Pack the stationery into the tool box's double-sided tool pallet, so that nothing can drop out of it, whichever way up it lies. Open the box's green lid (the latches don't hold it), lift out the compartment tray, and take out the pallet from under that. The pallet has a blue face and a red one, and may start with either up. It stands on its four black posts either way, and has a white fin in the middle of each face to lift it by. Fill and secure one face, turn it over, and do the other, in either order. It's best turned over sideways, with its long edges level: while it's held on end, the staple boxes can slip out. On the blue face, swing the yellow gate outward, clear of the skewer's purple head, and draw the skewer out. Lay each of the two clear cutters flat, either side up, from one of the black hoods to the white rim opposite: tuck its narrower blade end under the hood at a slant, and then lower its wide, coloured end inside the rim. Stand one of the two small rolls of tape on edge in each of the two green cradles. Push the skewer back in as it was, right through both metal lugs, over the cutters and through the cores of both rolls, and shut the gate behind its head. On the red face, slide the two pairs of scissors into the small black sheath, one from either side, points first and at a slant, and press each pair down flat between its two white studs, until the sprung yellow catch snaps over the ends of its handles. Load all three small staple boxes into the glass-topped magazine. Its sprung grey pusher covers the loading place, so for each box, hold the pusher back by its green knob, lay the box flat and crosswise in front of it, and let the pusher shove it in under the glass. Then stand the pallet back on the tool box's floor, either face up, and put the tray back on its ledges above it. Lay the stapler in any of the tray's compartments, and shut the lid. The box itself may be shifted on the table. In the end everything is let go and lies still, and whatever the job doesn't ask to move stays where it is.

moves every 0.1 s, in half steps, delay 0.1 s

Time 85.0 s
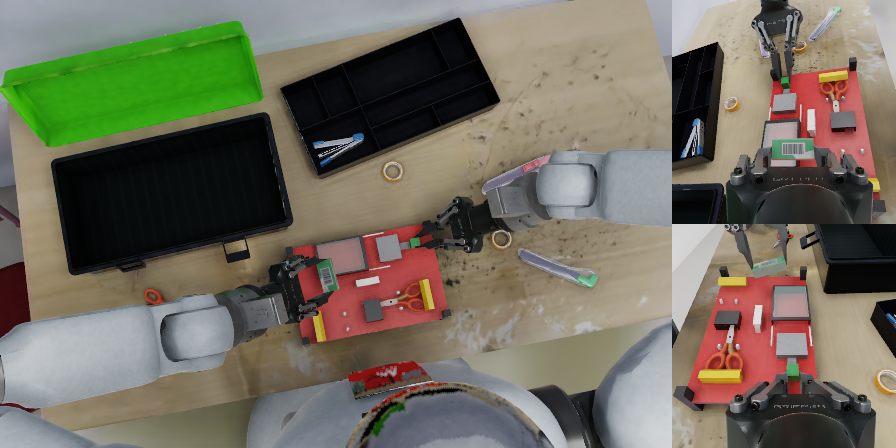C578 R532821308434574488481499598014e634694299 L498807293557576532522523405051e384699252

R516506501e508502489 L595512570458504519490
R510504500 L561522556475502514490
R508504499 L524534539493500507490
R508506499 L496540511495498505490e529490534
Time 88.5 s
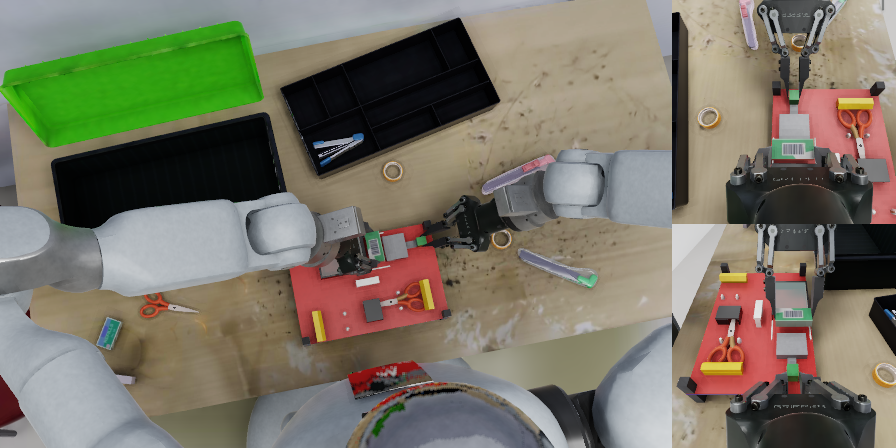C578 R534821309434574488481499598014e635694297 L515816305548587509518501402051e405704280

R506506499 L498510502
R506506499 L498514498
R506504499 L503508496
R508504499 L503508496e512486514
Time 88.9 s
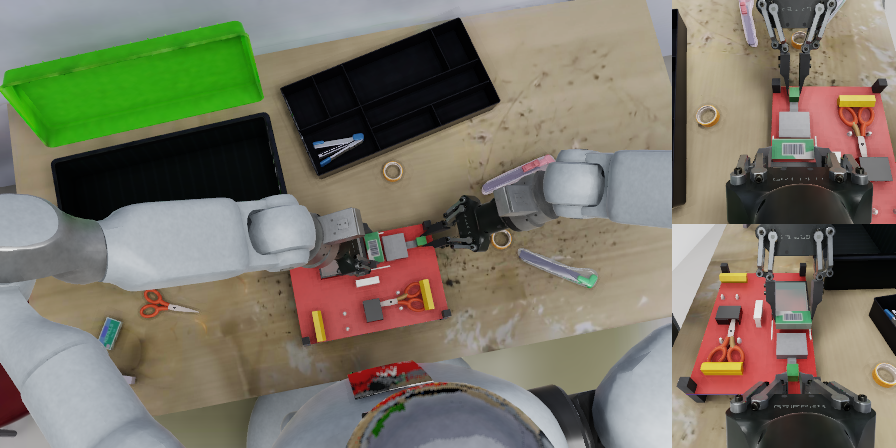C578 R534821309434574488481499598014e635694297 L515817305548587509518501402051e407700283

R506506499 L501510496e515482517
R506506499 L498510498
R506504499 L498508500
R508504499
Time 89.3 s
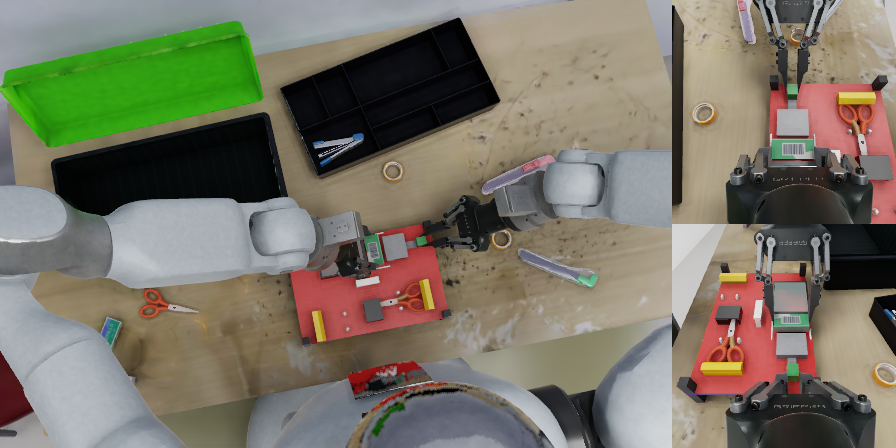C578 R534821309434574488481499598014e635694297 L515819304548587509518501402051e409699285

R506506499
R506506499 L503500496
R506504499 L503500496
R506504499
R506506499
R506506499 L503500496
R506504499
R506504499
R506506499
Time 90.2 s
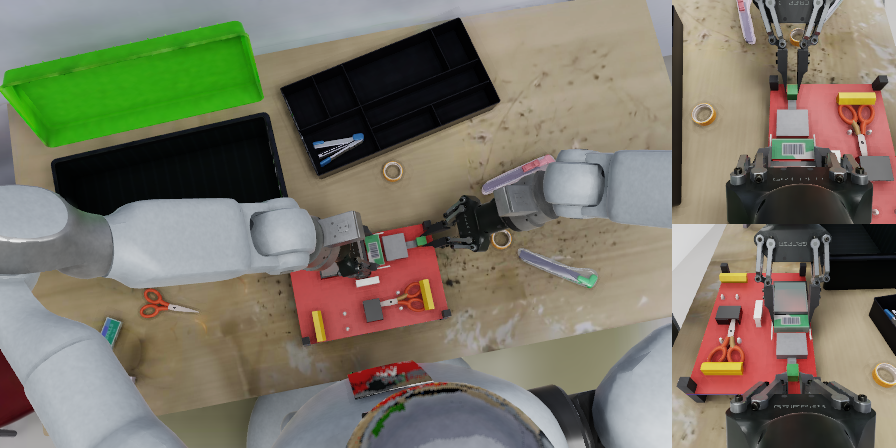C578 R534821309434574488481499598014e635694297 L515819304548587509518501402051e409699285

R506506499
R506504499
R506504499
R506506499
R506506499
R506504499
R506504499
R506506499
R506506499
R506504499
R508504499
R506506499
R506506499
R506504499
R506504499
R506506499 L500506502
R506506499 L500510502
R506504499 L500510502
R506504499 L500506502
R506506499 Le505492507
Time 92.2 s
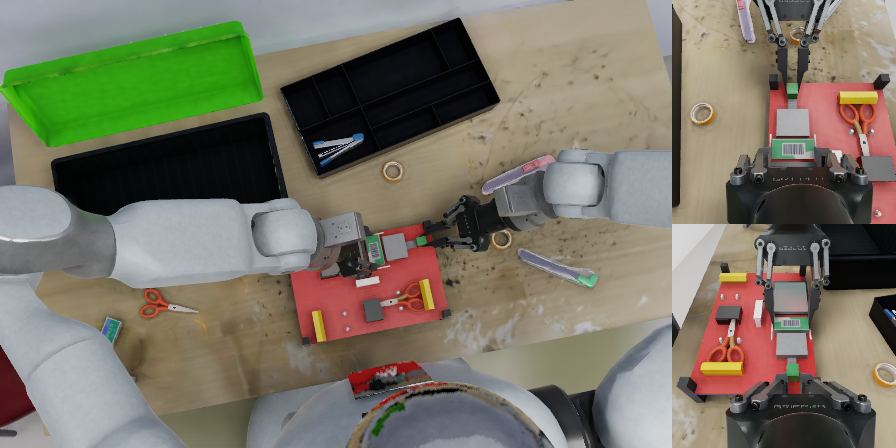C578 R534821309434574488481499598014e635694297 L515820304548587509518501402051e410700285

R506506499 L500500500
R506504499 L500500500
R506504499
R506506499
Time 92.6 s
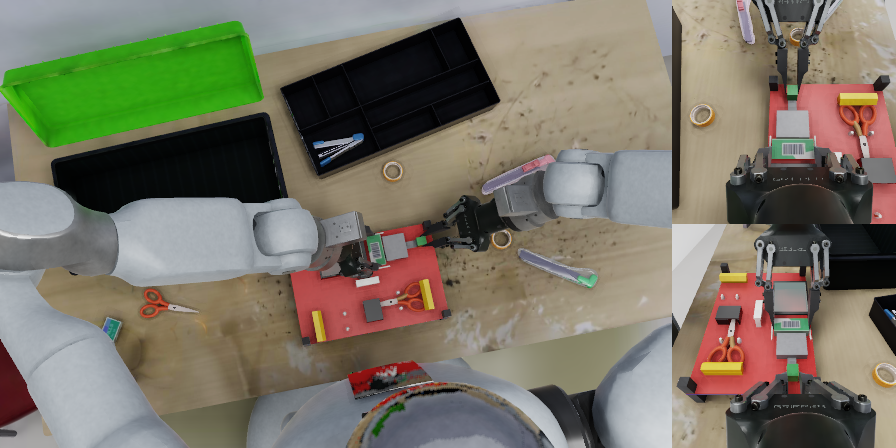C578 R534821309434574488481499598014e635694297 L516820304549587509518501402051e410699286

R506506499
R506504499
R506504499 L498500502500500500514
R506506499 L498500502500500500509
R506506499 L500500500500500500507
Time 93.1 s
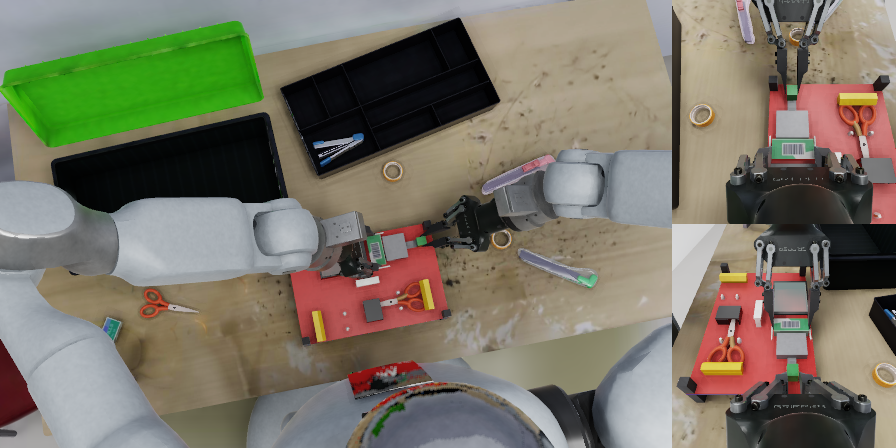C578 R534821309434574488481499598014e635694297 L516820304548587509518501402054e410698286

R506504499
R508504499 L500454500e491460503
R506506499 L500406500e480432498
R494506497 L472400497507504497500
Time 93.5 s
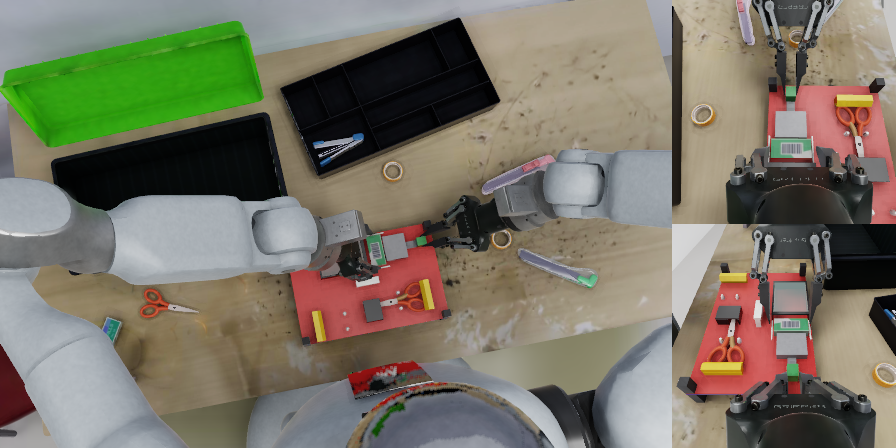C578 R534821309434574488481499598014e635694297 L515815304548587509518500402058e409695285

R485506495 L444424482511508496500
R477506494 L412472468513512496500
R477506494 L405498463517514495500
R477506494 L389516462515512497500
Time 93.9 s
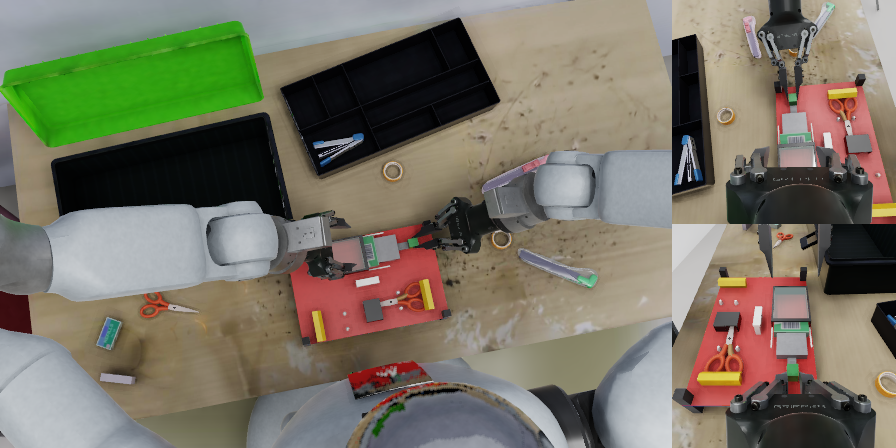C578 R529821308434574488481499598014e633695299 L502803302551585515512510401058e397683276

R477506494 L393512463515512495500
R489506496 L390512468512512502500e436492391
R500506498 L388514466509510508500e446496393
R506506499 L393510473508510510500
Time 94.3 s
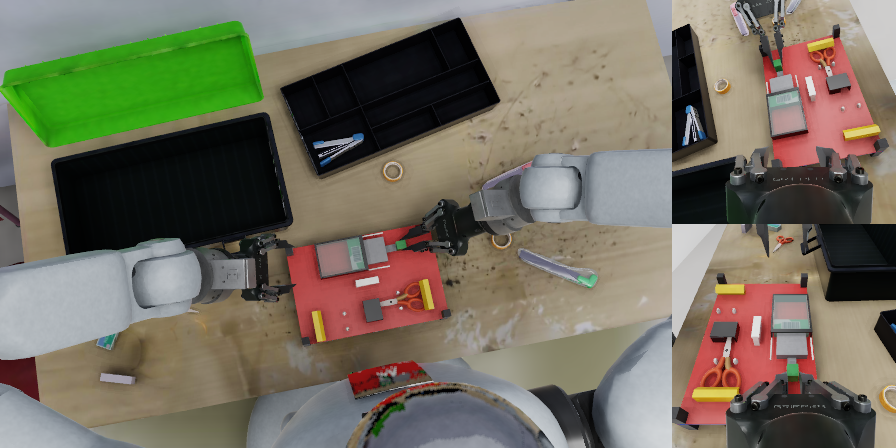C578 R525821307434574488481499598014e631696301 L479806295552583519502521402058e383679256

R506506499 L393512471506510509500
R506506499 L391512472504510509500e471496401
R506506499 L385516471502510511500e476504396
R506506499 L387514476498510510500
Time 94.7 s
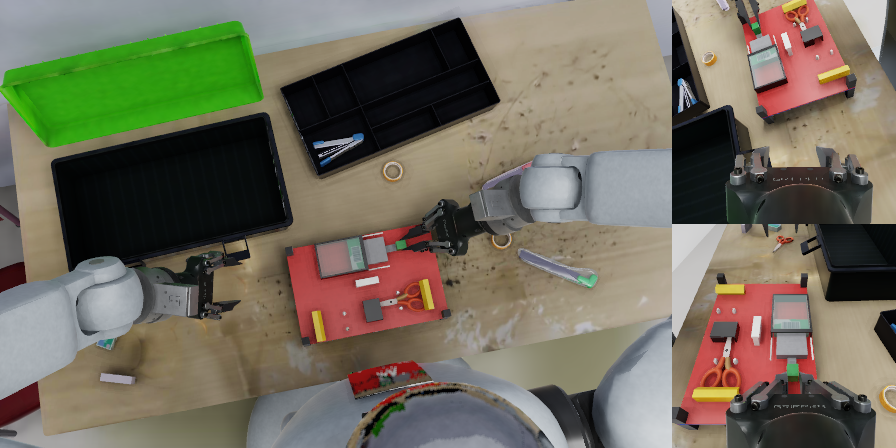C578 R525821307434574488481499598014e631696301 L457809289548586518492525403058e377677237

R506506499 L388512478492510511500
R506506499 L384514477490510510500
R506506499 L384514477490510510500e497510451
R506506499 L381516475487510506500e497514461
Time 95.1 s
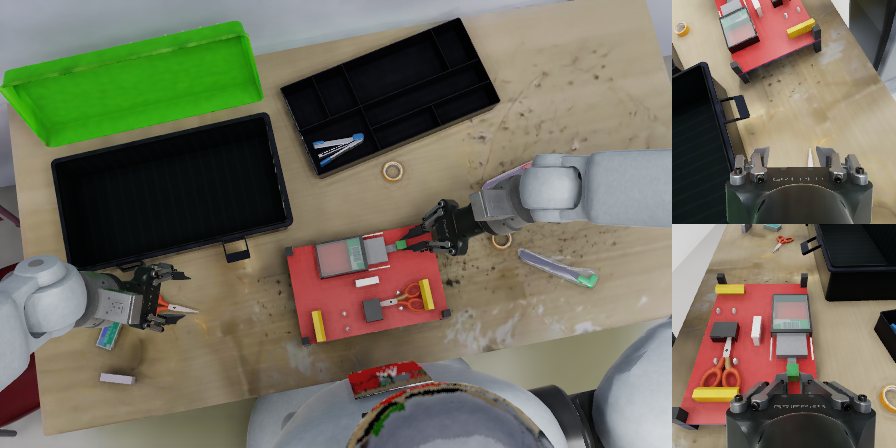C578 R525821307434574488481499598014e631696301 L435811283543590509482518403058e375676225

R506506499 L382514477488510500500
R506506499 L376516480486512498500
R506506499 L375518474482512497500
R506506499 L386516478484510497500
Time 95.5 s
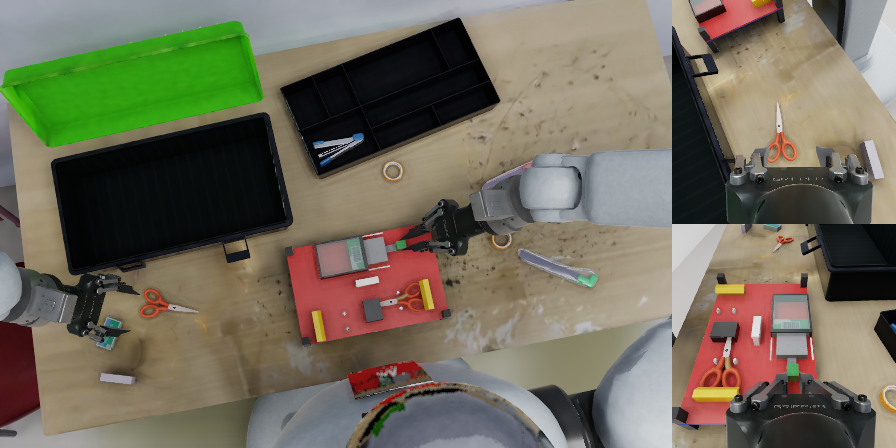C578 R525821307434574488481499598014e631696301 L414814278545589496473509404058e375678223

R506506499 L398514478486506498500e503518529
R506506499 L426512483490504498500e501520516
R506506499 L448508493494502499500
R506506499 L476502498
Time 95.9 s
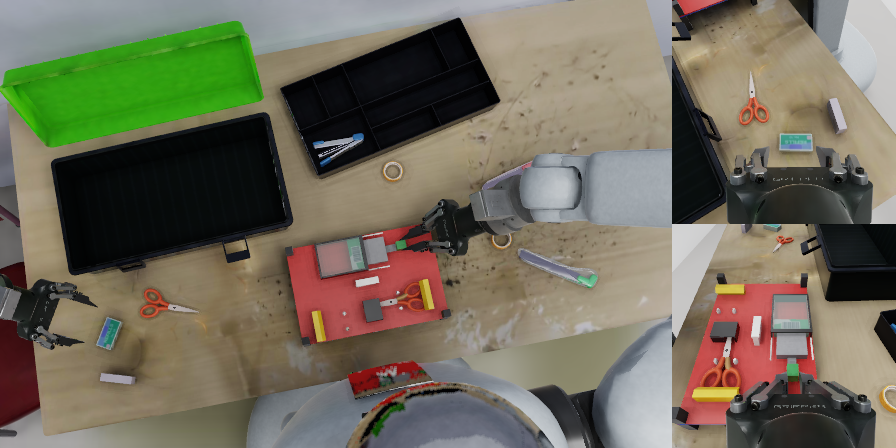C578 R525821307434574488481499598014e631696301 L398816274547587486468502405058e375680229

R506506499 L490500500
R506506499
R506506499
R506506499
R506506499
R506506499
R506506499
R506506499 L516520493500500500507
R506506499 L529536487500502500507
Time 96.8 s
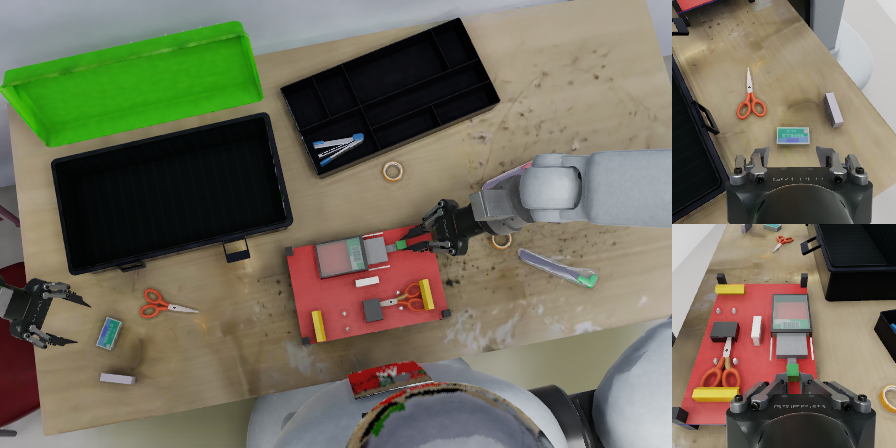C578 R525821307434574488481499598014e631696301 L395817274547587485468501405059e375681231

R506506499 L534538482500502500505
R506506499 L527530487
R506506499 L521524487
R506506499 L514522492
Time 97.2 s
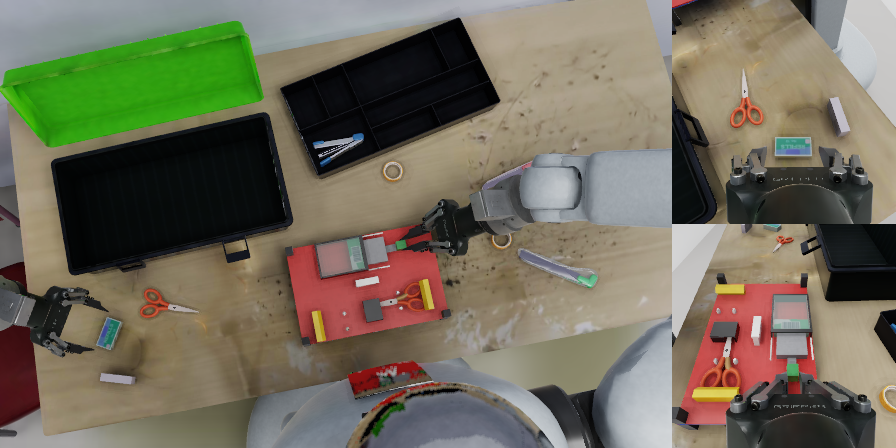C578 R525821307434574488481499598014e631696301 L401823272547587485467502405064e376683233

R506506499 L507520495e502516502
R506506499 L501518496e502516500
R506506499 L498512500
R506506499 L496510499
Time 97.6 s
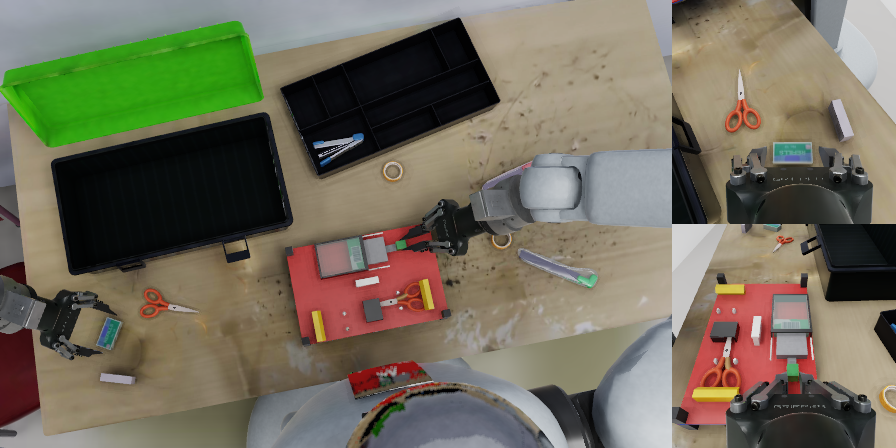C578 R525821307434574488481499598014e631696301 L403826271548587485467501406064e376685234

R506506499 L498510502
R506506499 L498512502
R506506499 L498512502
R506506499 L498512502
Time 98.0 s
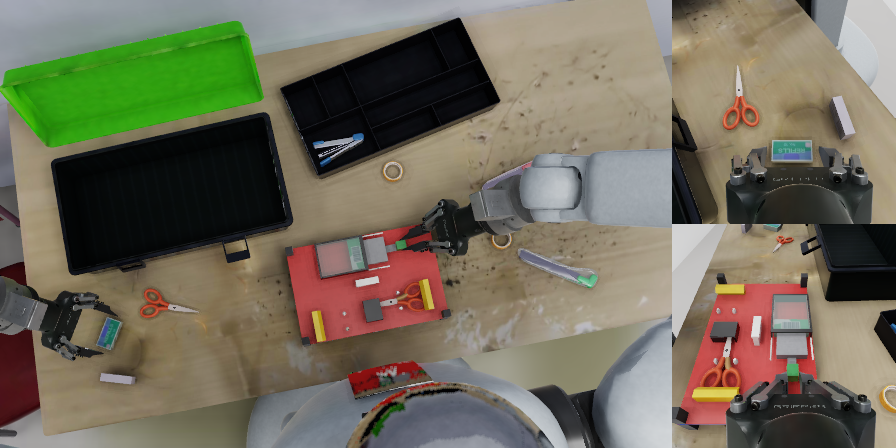C578 R525821307434574488481499598014e631696301 L403828271547587485467501406064e376686235

R506506499 L498506502
R506506499
R506506499
R506506499
R506506499
R506506499
R506506499
R506506499
R506506499 L500500500500500500460
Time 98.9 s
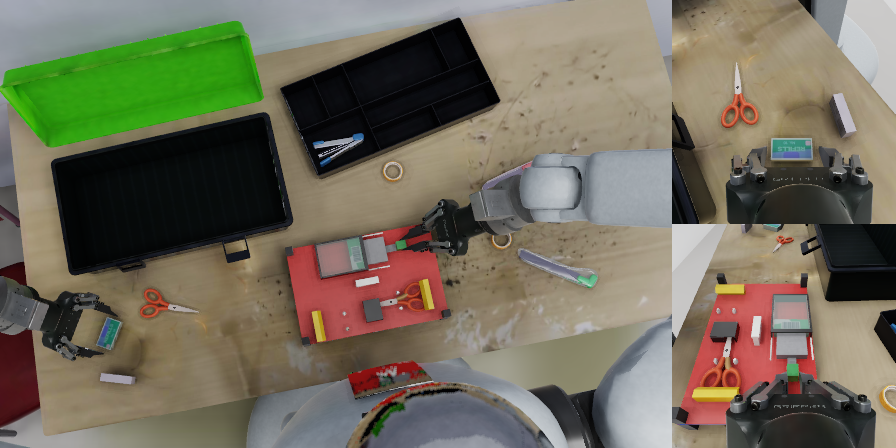C578 R525821307434574488481499598014e631696301 L402830271547587485467501406064e377687236

R506506499 L500500500500500500460
R506506499 L500500500500500500460
R506506499 L500500500500500500460
R506506499 L500500500500500500460
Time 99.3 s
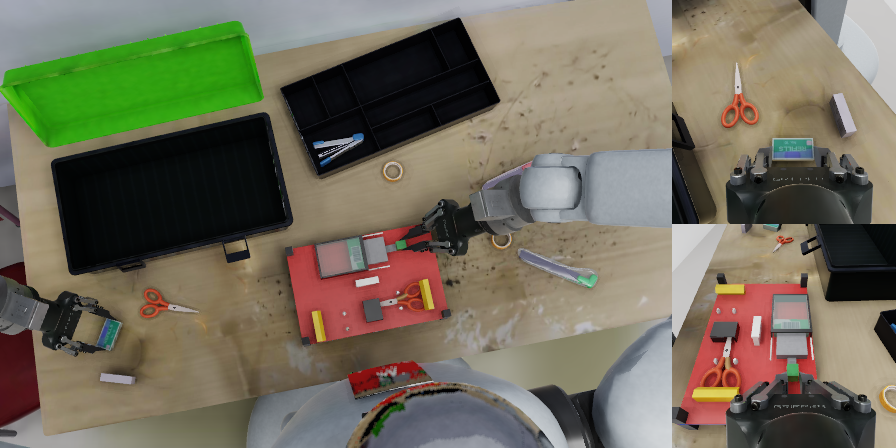C578 R525821307434574488481499598014e631696301 L402830271547587485467501406050e377687236

R506506499 L500500500500500500460
R506506499
R506506499
R506506499
R506506499
R506506499
R506506499
R506506499
R506506499
R506506499 L502454500
R506506499 L504408501
R506506499 L540406515501480496490
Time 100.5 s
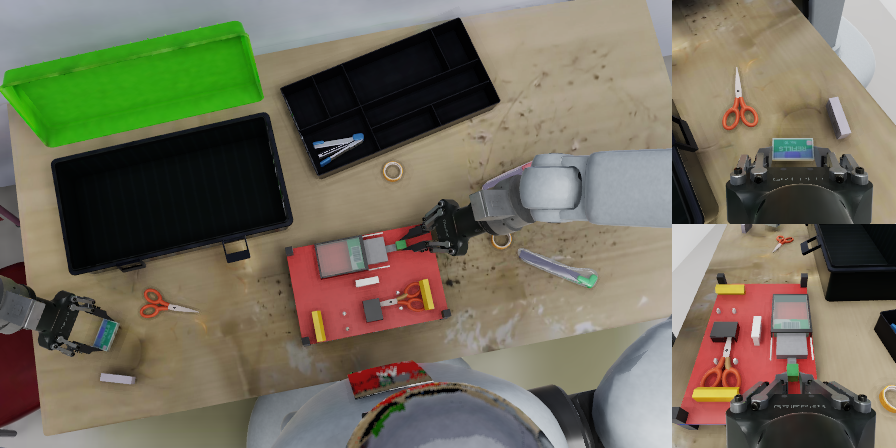C578 R525821307434574488481499598014e631696301 L401824270546587484467500406050e376685232

R506506499 L583428527501464494490
R506506499 L607454527501454492490e499500425
R506506499 L617468529501450492490e501506437
R506506499 L621478526499454492490
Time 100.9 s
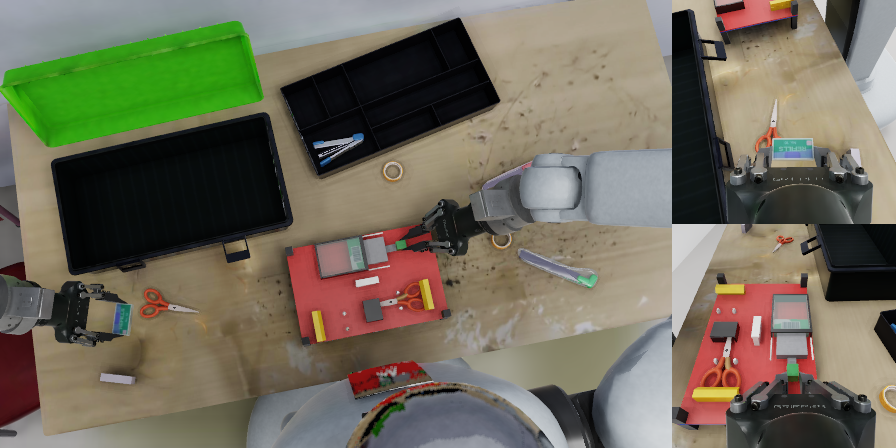C578 R525821307434574488481499598014e631696301 L415811276551586499495502400050e374681216

R506506499 L623480528499460492490
R504506499 L621486526499480496490
R504506499 L620494521
R516506501 L623496528
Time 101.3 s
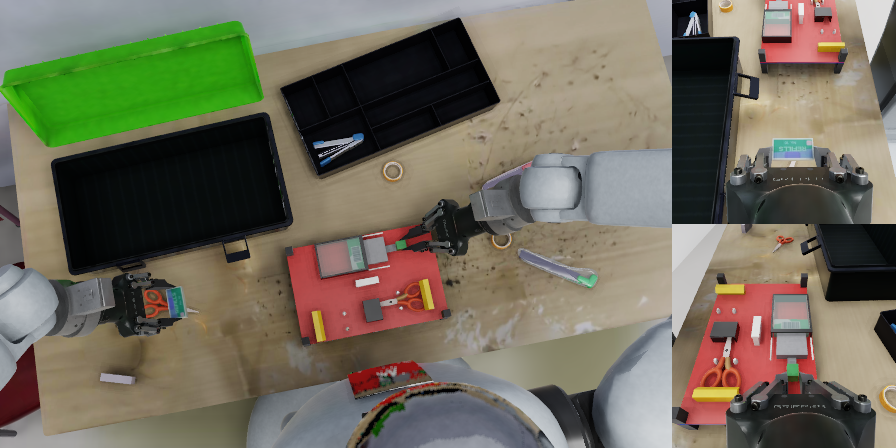C578 R525821307434574488481499598014e631696301 L438809283552585511519502402050e375682216

R528506503 L617498525e504530566
R537506507 L617498525e509540565
R539508507 L617496527
R540508505 L617496527
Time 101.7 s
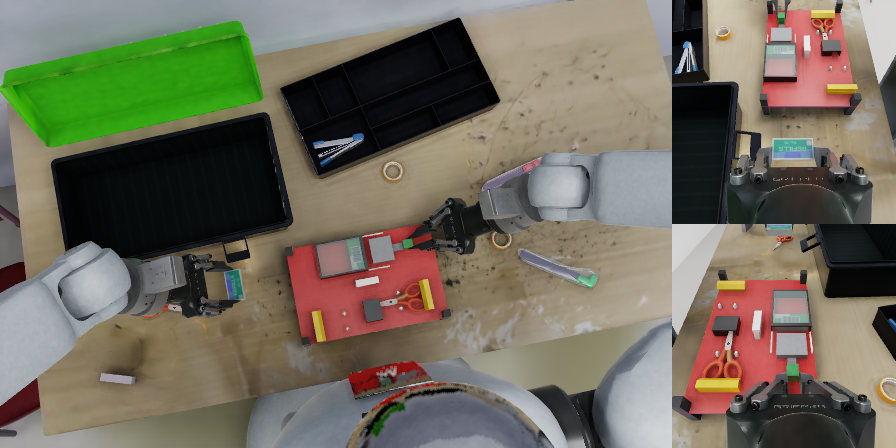C578 R529821308434574488481499598014e633696299 L461808289552584511518502402050e376688231

R542506505 L613498526
R530506503 L613500526
R518508501 L613500526e538556574
R510508500 L611502526500500502490e545562575
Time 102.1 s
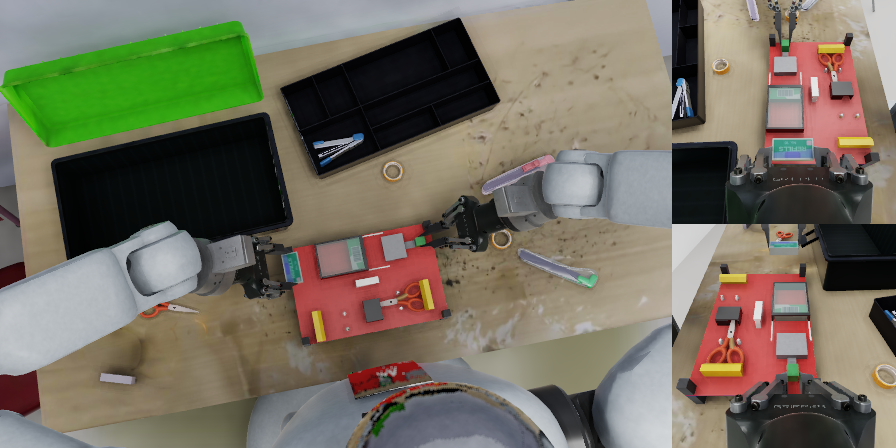C578 R533821309434574488481499598014e635694297 L481808295553584511518502402050e381694247

R510506500 L611504528497498504490
R510506500 L612506530499500504490
R510506500 L608508533499500506490
R510508500 L570522519
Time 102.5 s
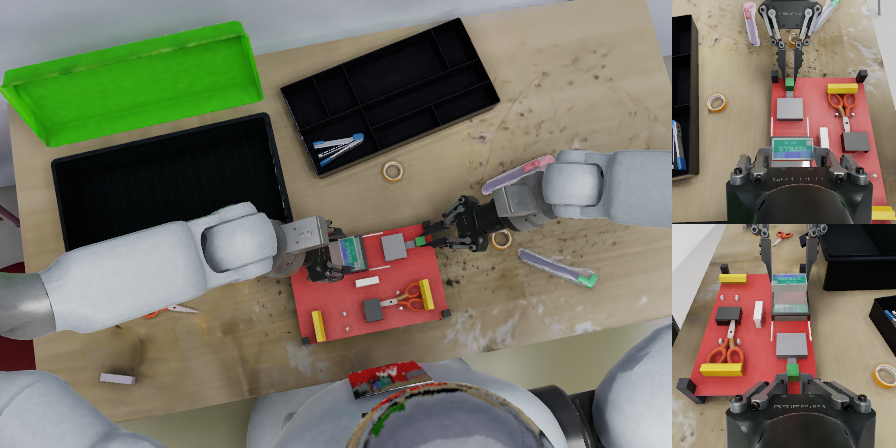C578 R533821309434574488481499598014e635694297 L507809302550586511518502402050e393706265

R510508500 L534534512
R508506499 L506538503e523492531
R508506499 L506524499e520478534
R508506499 L500510502
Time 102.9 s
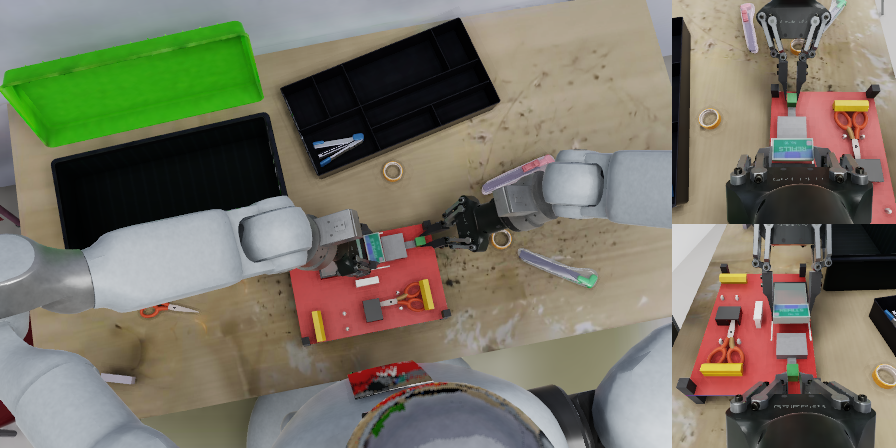C578 R533821309434574488481499598014e635694297 L515814304550586510519501402050e401710273

R508506499 L496506497
R508506499 L499502496
R508506499
R508506499
R508506499
R508506499
R508506499
R508506499
R508506499 L500506500
R508506499 L500510500
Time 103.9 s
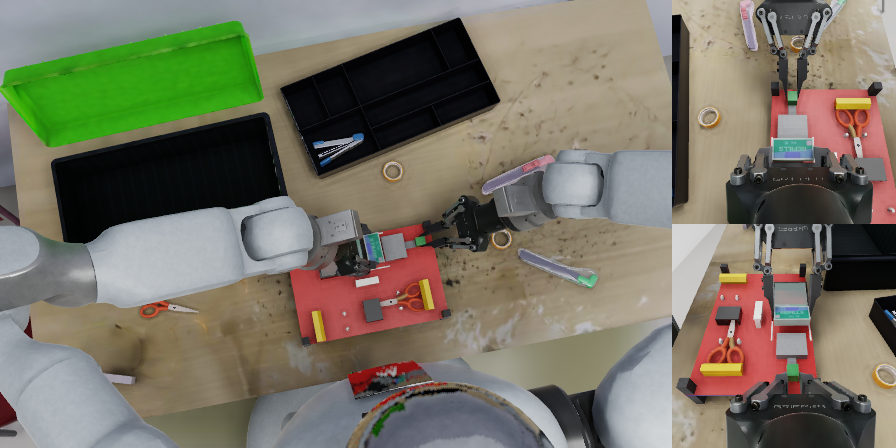C578 R533821309434574488481499598014e635694297 L515815304549586510518501402050e402708275

R508506499 L500514500e513484521
R508506499 L502514498e515478527
R508506499 L498512502
R508506499 L498512502
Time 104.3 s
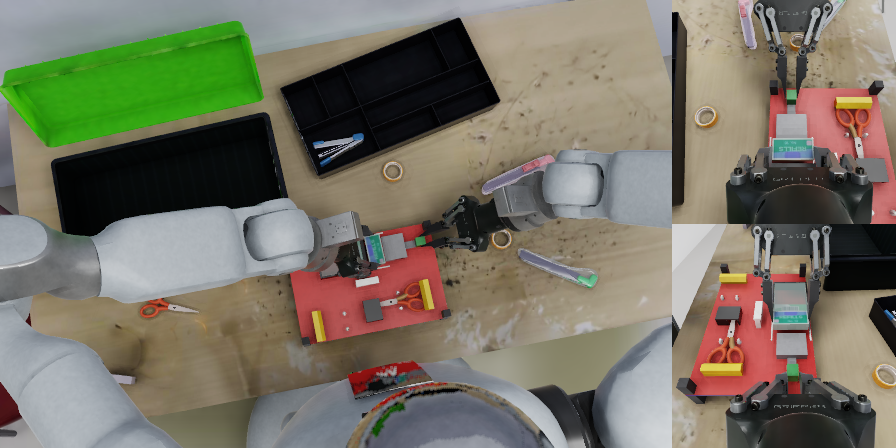C578 R533821309434574488481499598014e635694297 L515817304549586510518501402050e404706278

R508506499 L500512502
R508506499 L502514500500502502490e517484521
R508506499 L500510498e515482521
R508506499 L497502504
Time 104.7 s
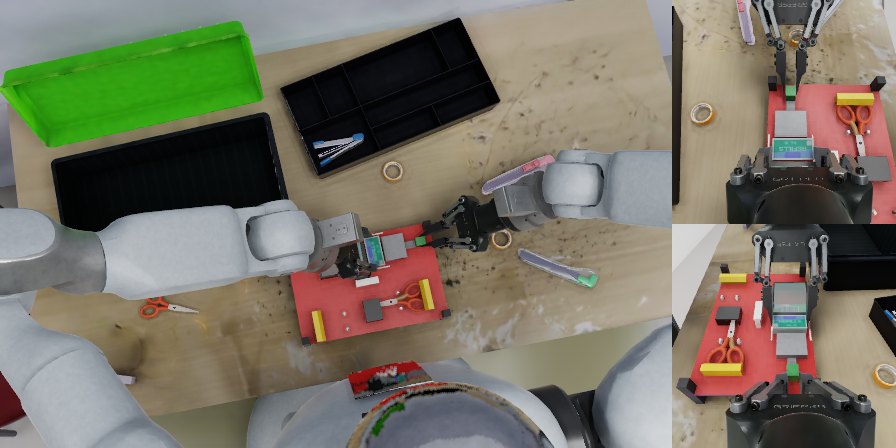C578 R533821309434574488481499598014e635694297 L515819304549587510518501402050e405705280

R508506499 L498502502
R508506499
R508506499
R508506499
R508506499
R508506499
R508506499
R508506499 L500504500
R508506499 L500510500
R508506499 L500510500
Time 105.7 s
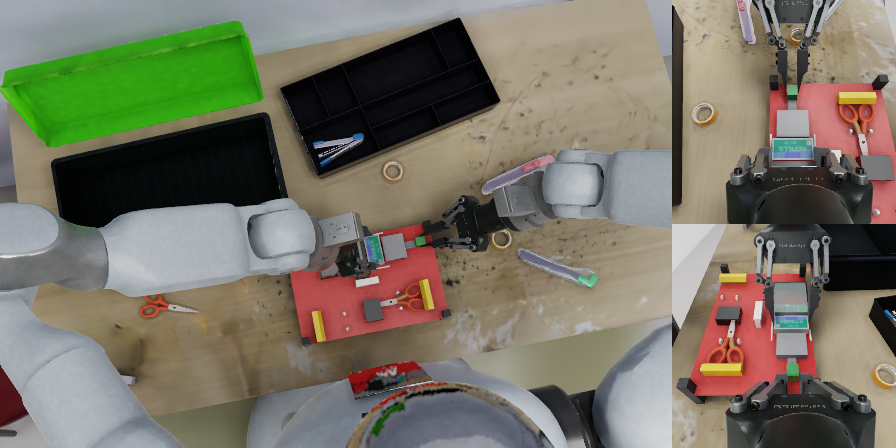C578 R533821309434574488481499598014e635694297 L515820304549587510518501402050e406704281

R508506499 L498506500e508488512
R508506499 Le506486511
R508506499 L500500500
R508506499
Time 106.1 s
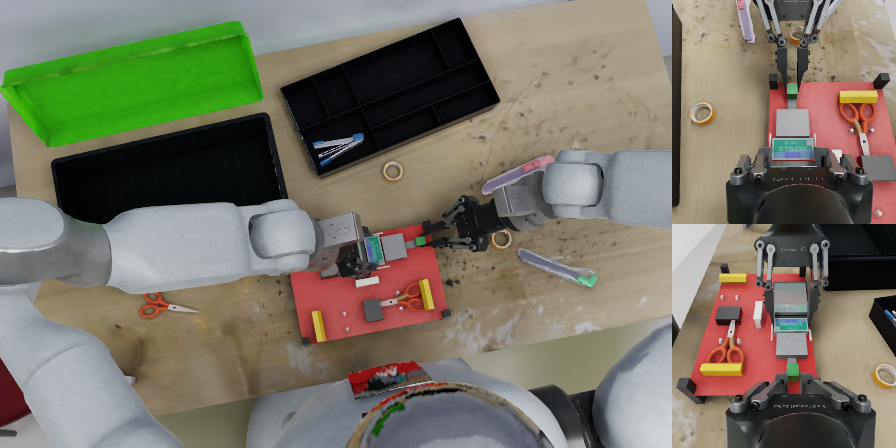C578 R533821309434574488481499598014e635694297 L515821304549587510518501402050e407703282

R508506499
R508506499
R508506499
R508506499 L498500500500500500514
R508506499 L498500500500500500510
